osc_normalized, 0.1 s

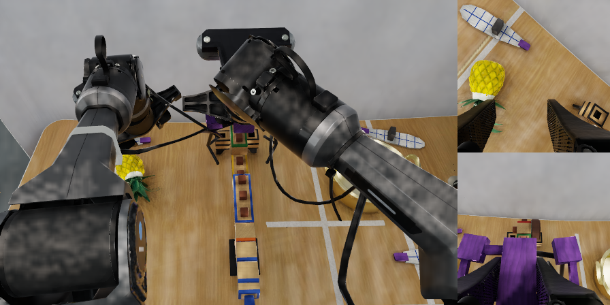R 336 22 268, 64 1 -77, 3 -100 1, 31. L 377 201 161, 41 5 -91, 59 -78 22, 49. Camera -51 43 661, 60 0 -80, 0 -100 0

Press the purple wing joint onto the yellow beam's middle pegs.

[0.003, -0.001, -0.062, -0.003, -0.003, -0.003, 0.64, 0.000, 0.000, 0.000, 0.000, 0.000, 0.000, -0.01]
